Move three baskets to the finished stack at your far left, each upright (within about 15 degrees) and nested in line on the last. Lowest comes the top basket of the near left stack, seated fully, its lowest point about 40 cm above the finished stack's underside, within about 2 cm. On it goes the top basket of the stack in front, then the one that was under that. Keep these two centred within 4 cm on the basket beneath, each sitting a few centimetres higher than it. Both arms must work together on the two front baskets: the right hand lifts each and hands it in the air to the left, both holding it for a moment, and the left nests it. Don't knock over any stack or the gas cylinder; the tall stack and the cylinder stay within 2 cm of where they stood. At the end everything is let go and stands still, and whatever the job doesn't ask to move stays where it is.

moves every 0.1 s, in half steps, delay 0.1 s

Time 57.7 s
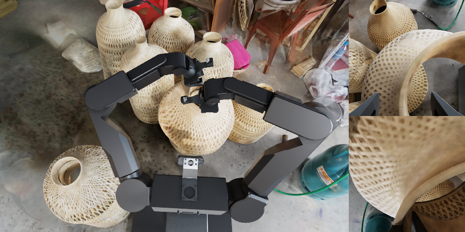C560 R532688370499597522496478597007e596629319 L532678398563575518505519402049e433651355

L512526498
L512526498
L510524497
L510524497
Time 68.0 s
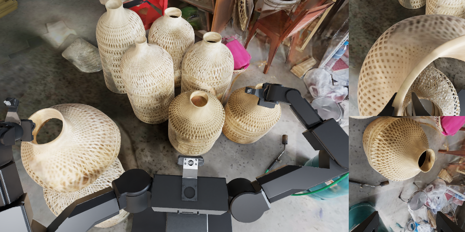C560 R606706398516584552524445580054e641666310 L371670336492577563600508502012e392675241

L476546441
L486560453e534510451
L491568461e544494454
L492578459492496499490
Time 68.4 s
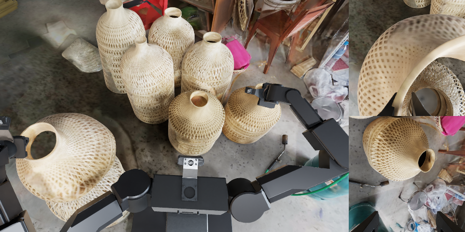C560 R606706398516584552524445580055e641666310 L365678325491575565600508505012e398678231

L499580476
L506582487e521508477
L507574491e526490480
L504558483490500501490
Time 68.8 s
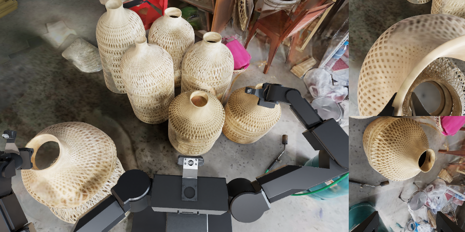C560 R606706398516584552524445580055e641666310 L364691321491575565600507506012e403680225

L508548499494502499490
L511542505
L510542503
L508534501e503504496
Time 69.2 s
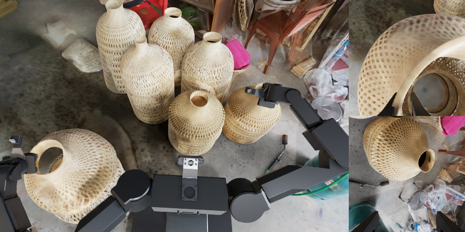C560 R606706398516584552524445580055e641666310 L364700320490577563600507507012e405679223

L508528501e503502496
L507524495
L508522499
L508522499
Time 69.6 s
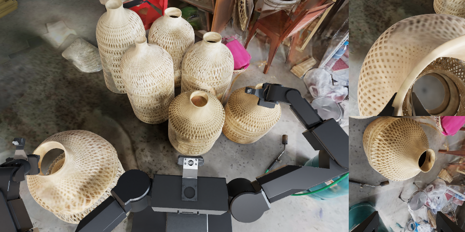C560 R606706398516584552524445580055e641666310 L363703320490577563600507507012e405680223

L508524499
L508522499
L508516499
L510510501
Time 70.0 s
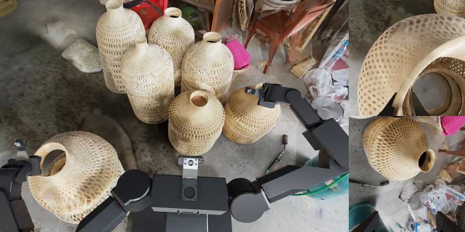C560 R606706398516584552524445580055e641666310 L363706320490577562600507507012e405681223

L508506501
L508506499
L508506499
L506506499
L506506499
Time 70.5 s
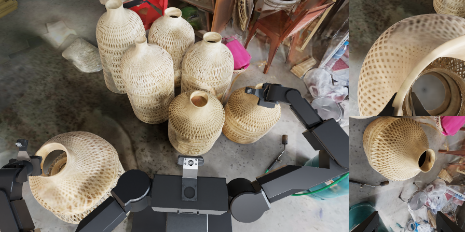C560 R606706398516584552524445580055e641666310 L364707320491578562600507506012e405681223

L504504499
hold
hold
hold
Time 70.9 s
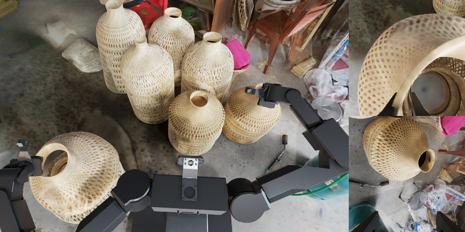C560 R606706398516584552524445580055e641666310 L364707320491578562600507506012e405682222

L500526498494502501490
L502548498488502502490
L504542499490502499490
L506534503494504499490
L503532504496502501490
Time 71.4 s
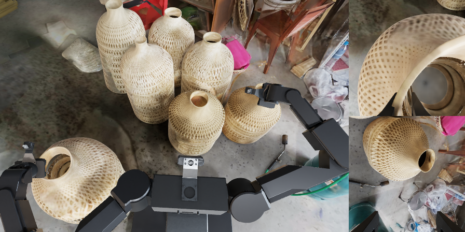C560 R606706398516584552524445580055e641666310 L364714318490581558599509505012e404682223

L504536503494502499490
L507520505
L505514505
L503516508
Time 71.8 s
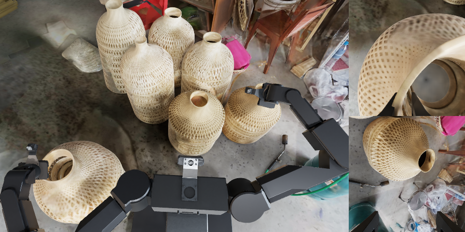C560 R606706398516584552524445580055e641666310 L364719318490583555599509504012e404683223

L503520506
L503518506
L503516506
L503516506
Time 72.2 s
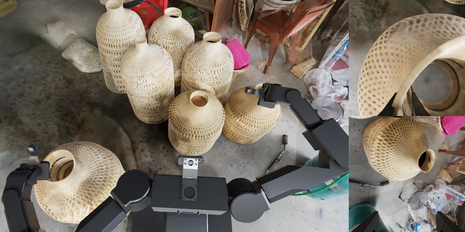C560 R606706398516584552524445580055e641666310 L364722318490583555599509504012e404684222

L505514505
L503508508
L503504506
L503502506
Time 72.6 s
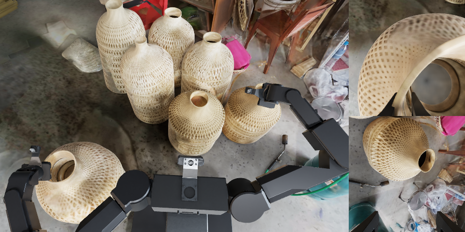C560 R606706398516584552524445580055e641666310 L364724318490583556600509504012e403685222

L503502506
L503502506
L503502506
L501502506
L503502504
L500500502
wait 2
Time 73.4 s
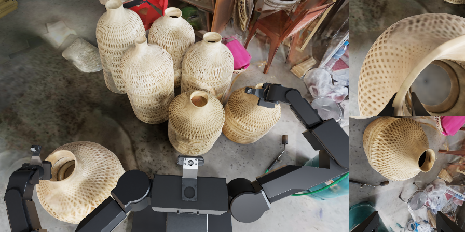C560 R606706398516584552524445580055e641666310 L365724319491583556600509504011e403685223

L500500500498500500540
L500500500500500500540
L500500500500500500537
L500502500498500500517
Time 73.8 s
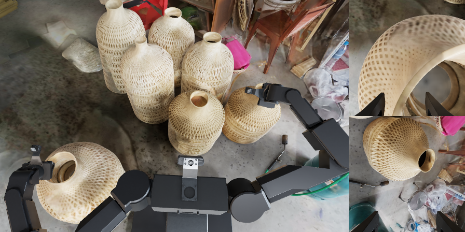C560 R606706398516584552524445580055e641666310 L365724319491583556600509504045e403685223

L500500500500500500505
hold
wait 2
L502474486
L504448471
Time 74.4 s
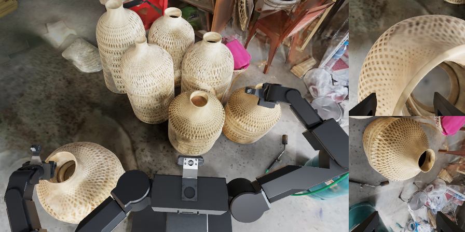C560 R606706398516584552524445580055e641666310 L365724319491583555600509503055e403685222

L501428464
L492428455
L490426459
L493426461
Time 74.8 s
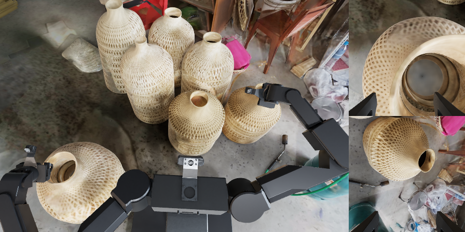C560 R606706398516584552524445580055e641666310 L368712313493583556600508501055e408681220

L493426461
L493426461e544434498
L492436467e543432502
L488450467496492503500
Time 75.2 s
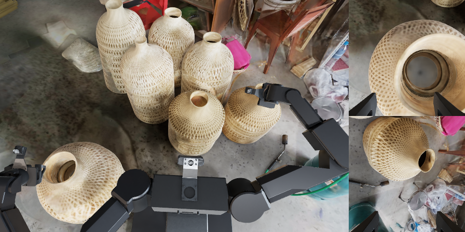C560 R606706398516584552524445580055e641666310 L368699307493583556600508501055e414673219

L492470485
L493484493
L495492493
L495492493
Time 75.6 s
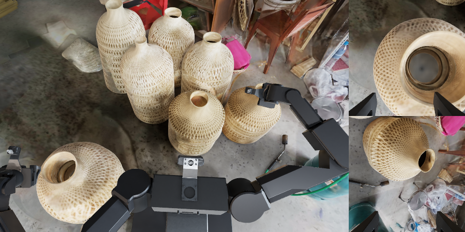C560 R606706398516584552524445580055e641666310 L368695305492583555600509502055e417668219

L495492493
L495492493
L497492494
L500494498
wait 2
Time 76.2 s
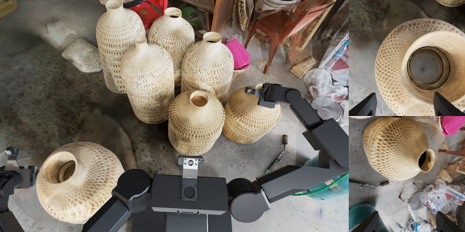C560 R606706398516584552524445580055e641666310 L367694305491582556600509503055e418668219

hold
hold
hold
hold
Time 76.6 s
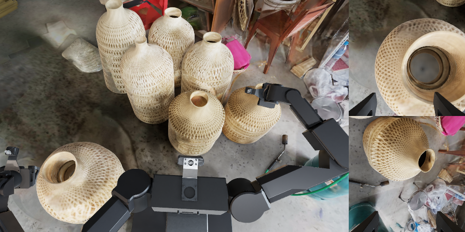C560 R606706398516584552524445580055e641666310 L367694305491582556600509503055e418667219

hold
hold
hold
hold
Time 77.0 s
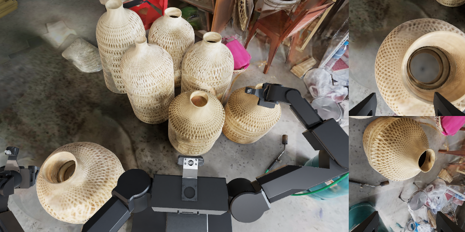C560 R606706398516584552524445580055e641666310 L367694305491582556600509503055e418667219

hold
hold
hold
hold
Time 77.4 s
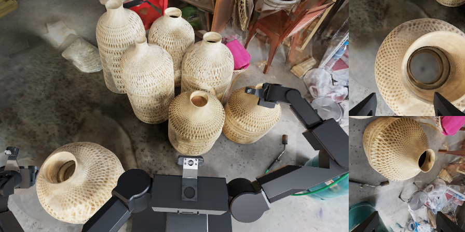C560 R606706398516584552524445580055e641666310 L367694305491582556600509503055e418667219

done
